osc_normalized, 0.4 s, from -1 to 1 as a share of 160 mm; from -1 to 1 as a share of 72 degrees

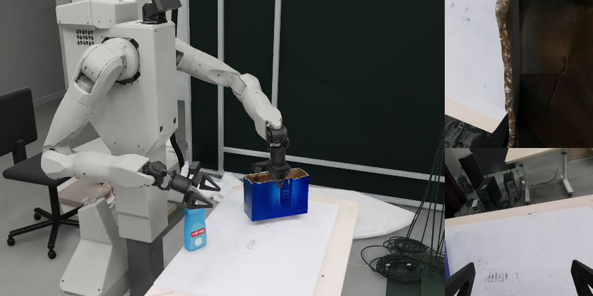R 429 -255 245, 93 16 -32, 9 -97 -24, 89. L 571 78 172, 6 5 -100, -58 81 0, 4. Camera 986 -1642 965, -33 88 -34, 94 35 0

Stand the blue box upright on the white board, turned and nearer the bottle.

[-0.245, -0.111, -0.030, -0.075, -0.050, 0.195, -0.98, 0.088, -0.254, 0.010, 0.001, -0.007, 0.218, 0.98]
